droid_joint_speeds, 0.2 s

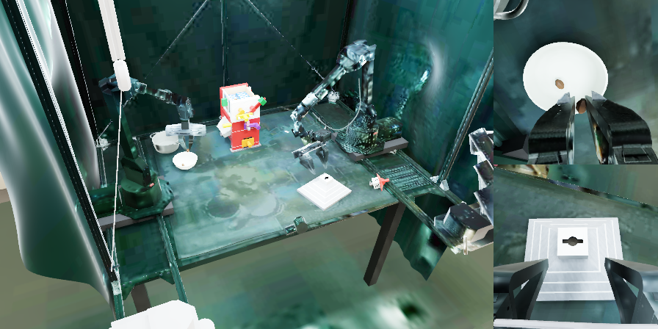R joints 3 11 30 47 69 -129, -157 -163 95, -68 -20 -71, -28 96 0, 55. L joints 38 -5 40 1 55 -35, 165 253 81, -1 1 -100, -32 -95 -1, 10. Camera -1021 484 936, 73 -30 -62, -38 -93 0

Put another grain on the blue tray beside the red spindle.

[0.00, 0.00, 0.00, 0.00, 0.00, 0.00, 0.00, -0.05, -0.18, -0.59, -0.06, 0.73, 0.00, 1.00]
